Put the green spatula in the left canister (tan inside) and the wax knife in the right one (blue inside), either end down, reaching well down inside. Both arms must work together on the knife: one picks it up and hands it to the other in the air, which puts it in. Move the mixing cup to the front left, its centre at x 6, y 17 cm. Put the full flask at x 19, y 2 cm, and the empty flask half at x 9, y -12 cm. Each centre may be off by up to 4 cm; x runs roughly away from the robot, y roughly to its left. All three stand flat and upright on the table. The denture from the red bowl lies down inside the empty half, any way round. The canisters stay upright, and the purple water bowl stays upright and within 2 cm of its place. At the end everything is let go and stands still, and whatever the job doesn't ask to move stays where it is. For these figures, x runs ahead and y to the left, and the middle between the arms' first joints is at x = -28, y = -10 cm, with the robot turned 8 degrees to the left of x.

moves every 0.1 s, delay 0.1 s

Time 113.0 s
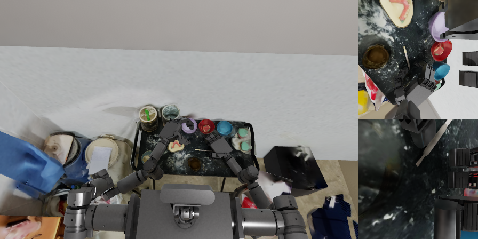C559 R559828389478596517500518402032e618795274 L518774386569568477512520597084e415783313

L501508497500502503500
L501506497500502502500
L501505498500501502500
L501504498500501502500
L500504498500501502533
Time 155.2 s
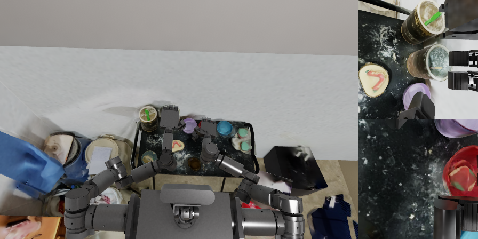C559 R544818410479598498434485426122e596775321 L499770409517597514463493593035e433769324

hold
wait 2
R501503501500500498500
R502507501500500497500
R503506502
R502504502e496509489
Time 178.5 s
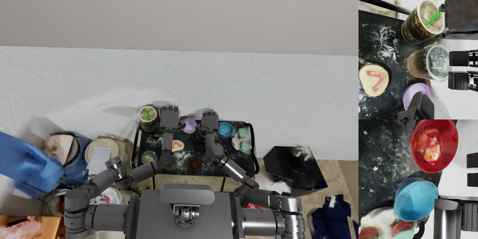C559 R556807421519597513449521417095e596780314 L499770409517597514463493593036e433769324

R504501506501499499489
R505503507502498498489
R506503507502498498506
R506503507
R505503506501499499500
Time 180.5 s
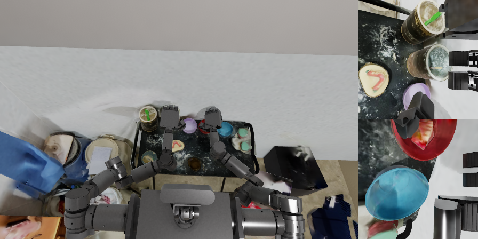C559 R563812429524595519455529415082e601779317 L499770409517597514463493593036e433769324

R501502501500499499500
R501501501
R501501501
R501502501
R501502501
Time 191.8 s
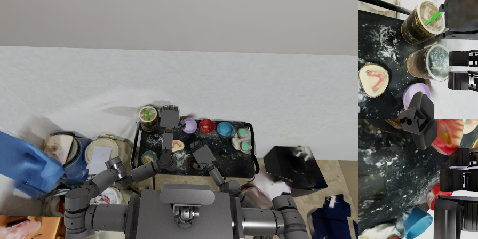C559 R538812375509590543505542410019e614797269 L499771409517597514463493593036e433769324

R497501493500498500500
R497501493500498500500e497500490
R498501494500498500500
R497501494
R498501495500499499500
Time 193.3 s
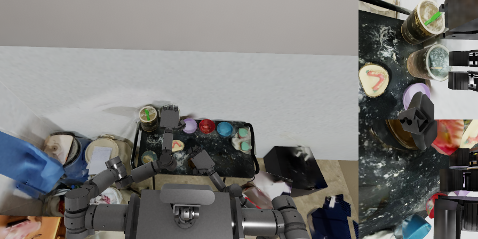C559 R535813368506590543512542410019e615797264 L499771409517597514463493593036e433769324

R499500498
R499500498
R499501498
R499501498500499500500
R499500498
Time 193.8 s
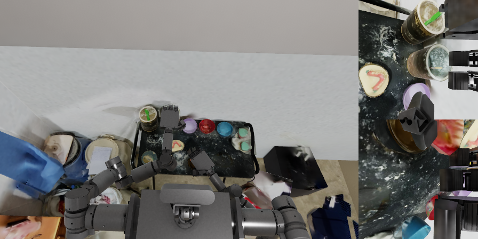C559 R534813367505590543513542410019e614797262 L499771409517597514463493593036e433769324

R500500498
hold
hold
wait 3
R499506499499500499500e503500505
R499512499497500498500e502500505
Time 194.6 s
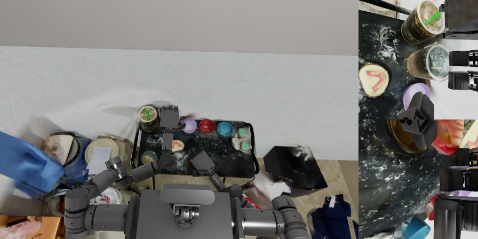C559 R534814366505591542513541410019e614797262 L499771409517597514463493593036e433769324

R500514499497500498500
R499514499497500499500
R499510500
R499509500
R500510500e488499489
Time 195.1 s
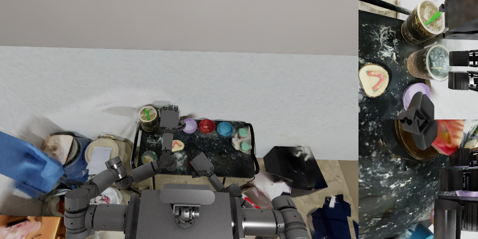C559 R534820366507592539515538409019e613797261 L499771409517597514463493593036e433769324

R500508500e491499493
R501504500
R500501500500500499518
R500500500500500499518
R500501499499500501505e495499496
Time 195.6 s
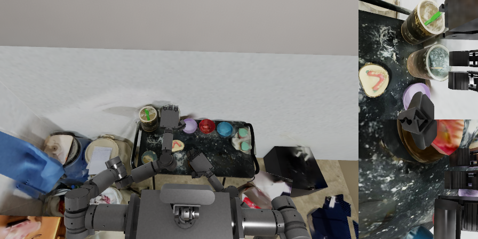C559 R534823366508592539515538409030e609796258 L499771409517597514463493593036e433769324

Re493499494
hold
hold
R499500499496500497516
R500500497492500495516
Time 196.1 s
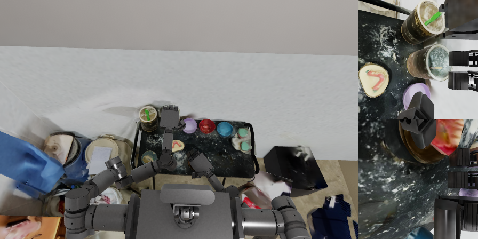C559 R534822366509592538515536408038e611796262 L499771409517597514463493593036e433769324

R502499492490500494507
R501493490491500494500
R504495489493500496517
R505497488495500498517e499501493
R505497488496500497507e496503485
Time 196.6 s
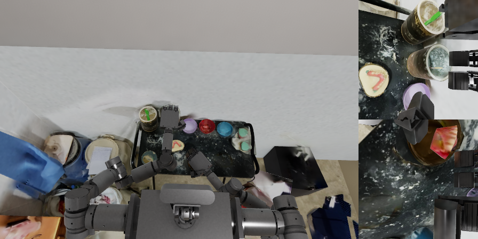C559 R536820361519595525518521404060e623796278 L499771409517597514463493593036e433769324

R503497487495500499500
R504498488496500498500
R504497488498500499509e497502483
R504497487499500500509e495502473
R503499485
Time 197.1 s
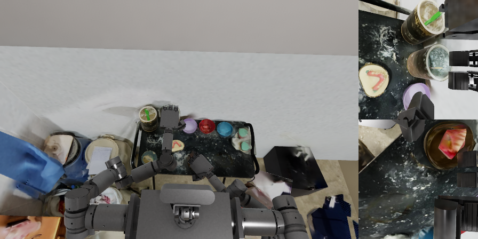C559 R538819355521596520518516403067e622796271 L499771409517597514463493593036e433769324

R502498488
R504500489
R506501488e500499476
R507501488e499498473
R503501491
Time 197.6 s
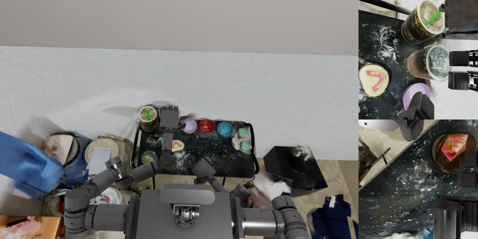C559 R540817348521596521518517403069e622796263 L499771409517597514463493593036e433769324

R503489498500500501505
R505476502500500500505
R517468509500500500510
R528463515500500500509e514498519
R523476512500500500510e509498510
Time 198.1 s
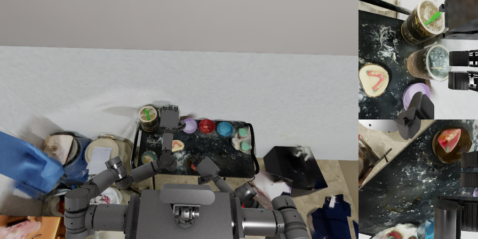C559 R546807350520596520518516403078e624796264 L499770409517597514463493593036e433769324

R512491505499500501507
R511495505
R512495505
R507496503
R507497504500500500506e504499500
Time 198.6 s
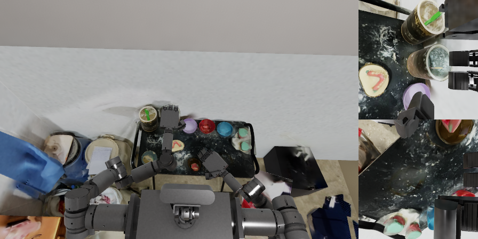C559 R554801354521596520518516403084e630794269 L499771409517597514463493593036e433769324

R510495505500500500507e508497503
R510494505
R511495505
R508497503
R507498503500500500511
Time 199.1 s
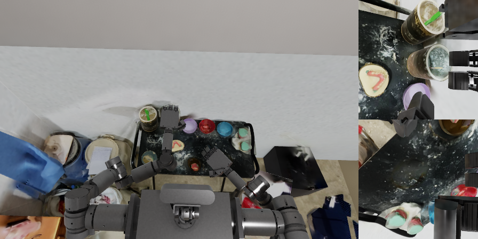C559 R558799356521596520518516403090e634793271 L499771409517597514463493593036e433769324

R508498504500500501511
R508499504500500500505e518492511
R508499503e518491513
R508498504
R507499503
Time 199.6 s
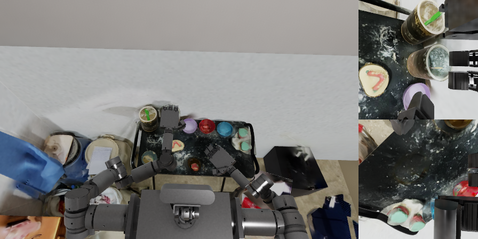C559 R563798357520596520518516403099e642790275 L499771409517597514463493593036e433769324

R506499502
R505499502
R504499502e513492509
R504499502e513491510
R505499502
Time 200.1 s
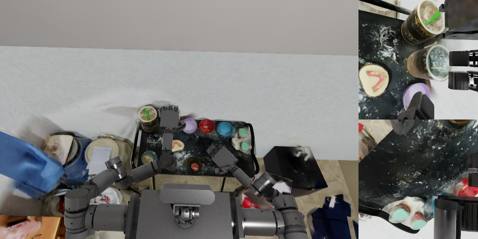C559 R566797358520596520518516403099e647787277 L499771409517597514463493593036e433769324

R504499501
R503499501
R502500501
R502500501e508493506
R502500501e509493507
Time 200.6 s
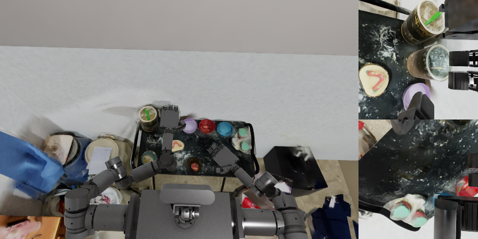C559 R567797359520596519517516403099e650785279 L499771409517597514463493593036e433769324

R503499502
R502499501
R502500501
R502500501
R502500501
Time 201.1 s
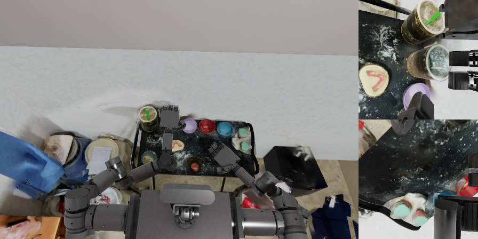C559 R569797360521596520518516403099e652782281 L499770409517597514463493593036e433769324

R502499500
R502499500e507494504
R502500501e507493505
R503500502
hold
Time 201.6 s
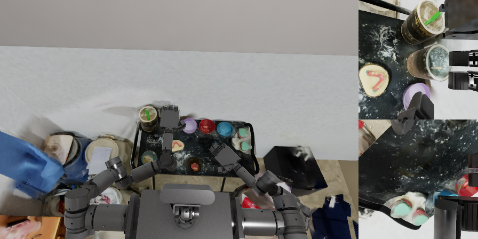C559 R570797360520596520518516403099e654781282 L499771409517597514463493593036e433769324

hold
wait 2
R494501501
R488502502
R486502502
R487502503
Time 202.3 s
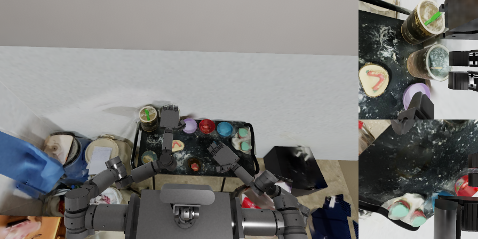C559 R566797361520596520518516403100e651783284 L499771409517597514463493593036e433769324

R487502503
R487502502
R487502502
R488501502
R489501502
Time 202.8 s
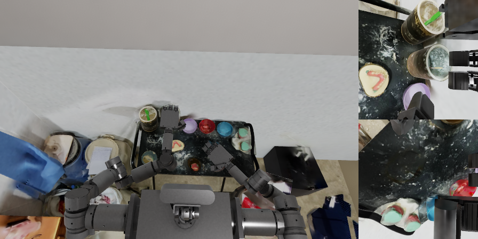C559 R559798362520596520518516403100e643787286 L499771409517597514463493593036e433769324

R487502503e483509496
R487502503e481510495
R486502502
R486502502
R487502502
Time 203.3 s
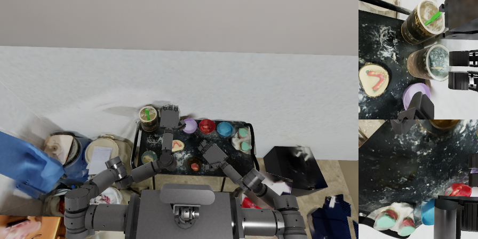C559 R552800364520596520518516403100e634791286 L499771409517597514463493593036e433769324

R487502502
R488501502e483506495
R489502502e483506493
R487504502
R486503502
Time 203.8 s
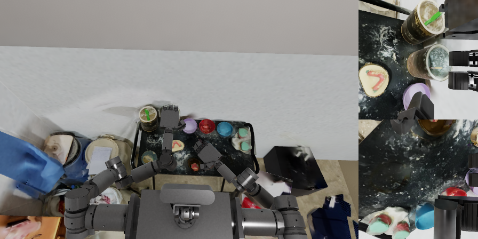C559 R546801365520596520518516403100e626793286 L499771409517597514463493593036e433769324

R487503502
R487503502
R487503503e483504493
R489503502e483504491
R489502501
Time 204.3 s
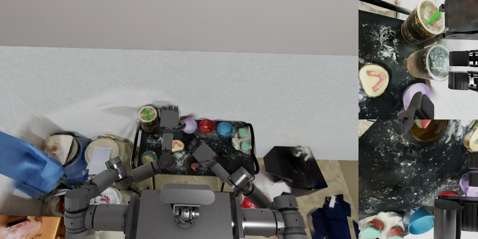C559 R539803367521596520518516403100e618795285 L499771409517597514463493593036e433769324

R492504501
R494506501
R495506501
R495505501e492502491
R496505501e491502490
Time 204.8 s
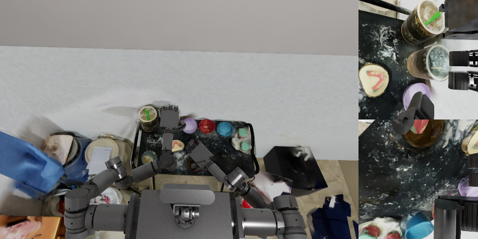C559 R536805368521596520518516403100e615795284 L499770409517597514463493593036e433769324

R496505500
R496504500
R497504500
R498503500
R498503500
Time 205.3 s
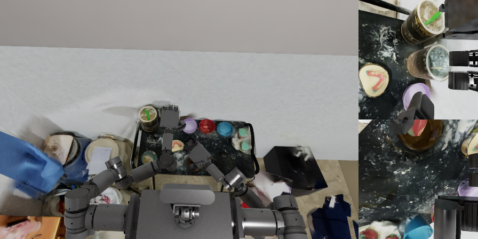C559 R534808368521596520518516403100e612796281 L499771409517597514463493593036e433769324

R498503501
R498502501e494501494
R498502500e494501493
R497502499
R498502500
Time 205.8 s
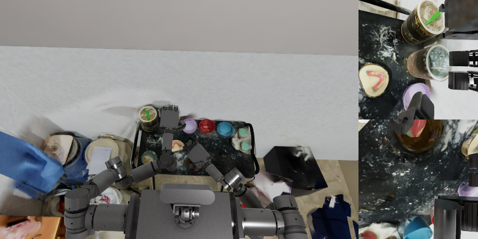C559 R533809368521596520518516403100e610796280 L499771409517597514463493593036e433769324

R499502500
R499502500
R499502501
R498502501
R498501500
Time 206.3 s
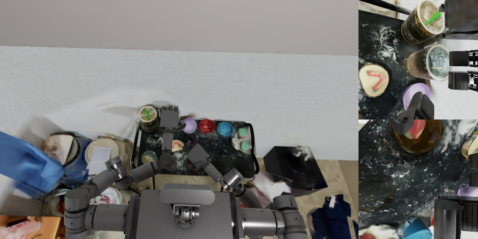C559 R532810368521596520518516403100e609796279 L499771409517597514463493593036e433769324

R499501500
R499502500
R498502500
hold
hold
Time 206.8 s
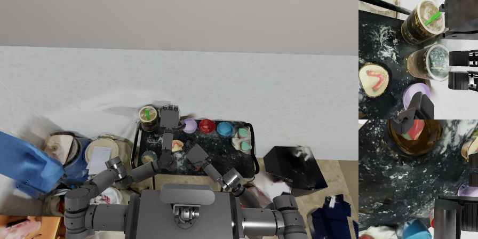C559 R531811368521596520518516403100e608796279 L499771409517597514463493593036e433769324

Re497501495
Re497501495
hold
hold
hold
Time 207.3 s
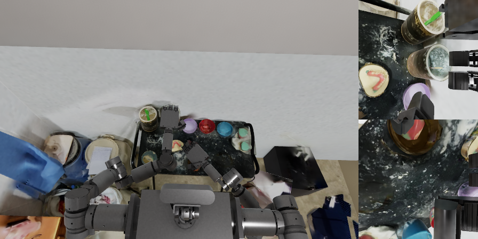C559 R531811368521596520518516403100e608797278 L499771409517597514463493593036e433769324

R500501500
R499502500
R499503500
R500502501
R500502501
R499502500
R499502500
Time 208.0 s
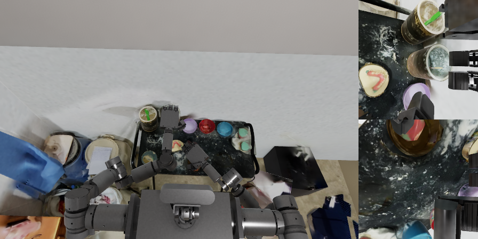C559 R531812368521596520518516403100e607797278 L499771409517597514463493593036e433769324

R499502500
R499502500
R499502501
R500501500
R501501499
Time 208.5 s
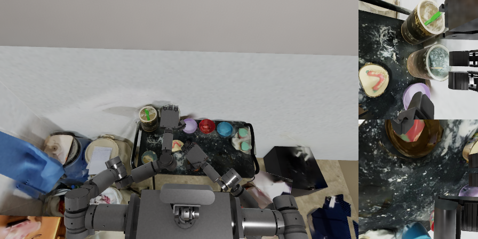C559 R530813368521596520518516403100e607797277 L499771409517597514463493593036e433769324

R501501498
R501502498
R500502499
R500501499
R501501498
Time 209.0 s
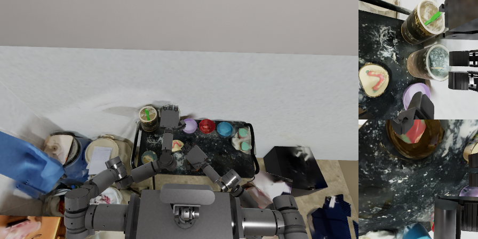C559 R530814368520596520518516403100e607797276 L499771409517597514463493593036e433769324

R501502498
R501502499
R501501499
R500501499
R500502498
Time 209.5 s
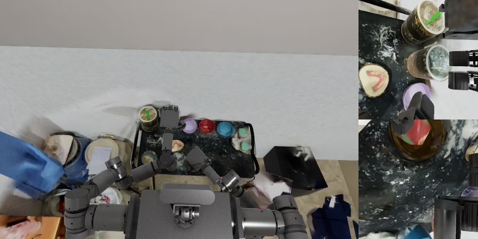C559 R530815367521596520518516403100e607797275 L499771409517597514463493593036e433769324

R501502498
R501502499
R501501499
R501501498
R500502498e498500493
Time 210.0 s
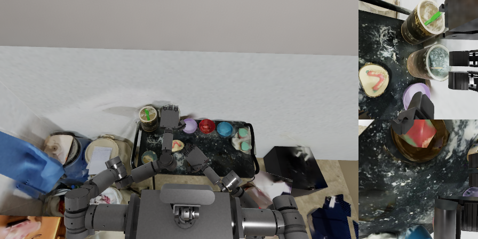C559 R531816366520596519518516403100e608797274 L499771409517597514463493593036e433769324

R500502499
R500501498
R501501498
R501502498
hold
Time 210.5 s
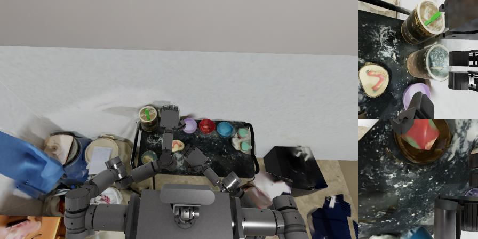C559 R531817365520596519518516403100e607797272 L499771409517597514463493593036e433769324

R500501500
R500502501
R500502502
R500502502
R500502501
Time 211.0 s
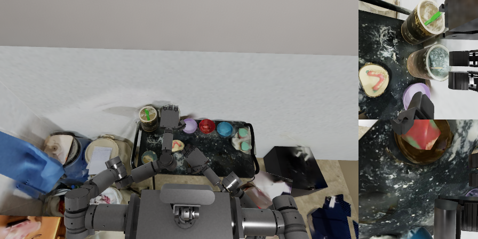C559 R531818365520596519518516403100e607797272 L499771409517597514463493593036e433769324

R500502501
R499502501
hold
hold
hold
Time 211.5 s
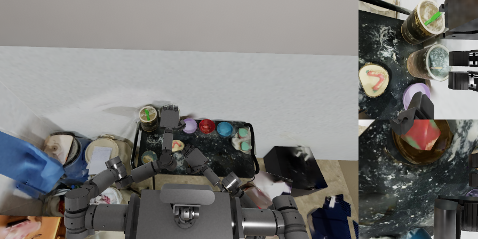C559 R531818365520596520518516403100e608797272 L499771409517597514463493593036e433769324

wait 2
R502482500
R503464500
R517466499
R532473498
R527485498
R517494498
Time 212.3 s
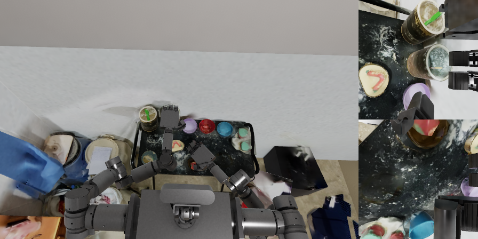C559 R541803365520596520517517403100e614796276 L499771409517597514463493593036e433769324

R513497499e519497507
R513497499e520496508
R514496500
R513497499
R511497499
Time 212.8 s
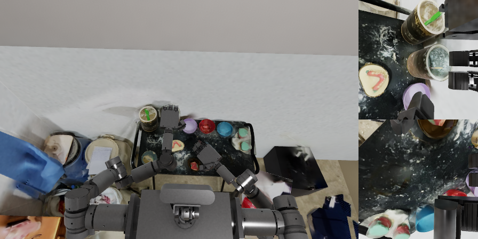C559 R548802364520596520518516403100e623795278 L499771409517597514463493593036e433769324

R508498499
R508498499e515495507
R508497499e517494509
R509498500
R508498500
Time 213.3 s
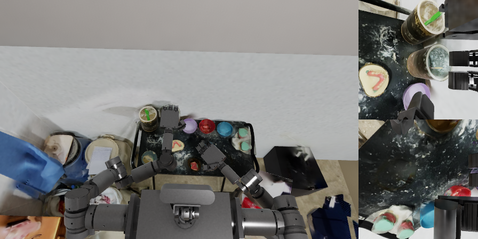C559 R552800363520596520518516403100e630793280 L499771409517597514463493593036e433769324

R507498500
R506499499
R505499499
R504498499e512495507
R504499500e512494508
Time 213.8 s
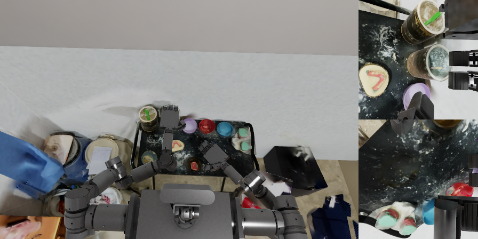C559 R555800363520596519517516403100e633792280 L499771409517597514463493593036e433769324

R504499500
R504499499
R503499500
R503499500
R502499500
